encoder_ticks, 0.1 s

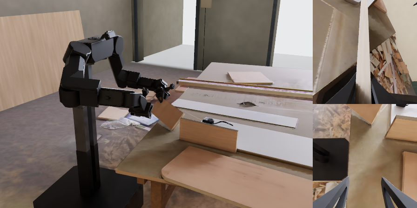R joints -60 59 66 -79 -61 70 33, 416 -266 214, 2 67 -75, 100 -4 0, 54. L joints -7 -35 4 88 85 -37 -68, 326 269 96, 31 -83 -46, -49 -56 67, 17. Camera 982 -1669 829, -32 88 -34, 94 34 0
1368,2717,2798,1154,1351,2844,2425,54,1972,1652,2095,3046,3014,1624,1271,17

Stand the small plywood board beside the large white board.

1341,2668,2840,1123,1333,2807,2445,55,2006,1646,2087,3063,2986,1577,1269,0
